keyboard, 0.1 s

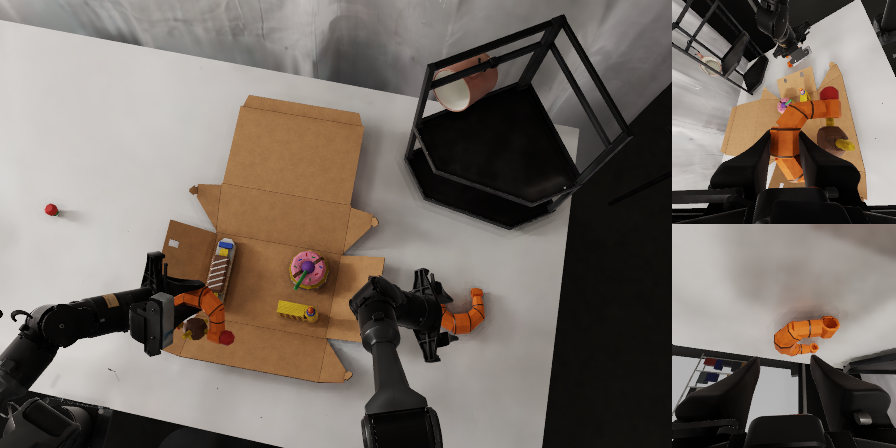R 201 1203 165, 65 76 -3, -8 10 99, 66. L -227 1043 180, 73 62 29, -11 53 -84, 35. Camera 1272, 0 96 28, 100 0 0

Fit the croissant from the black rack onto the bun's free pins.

R> d6 f7 L> x35
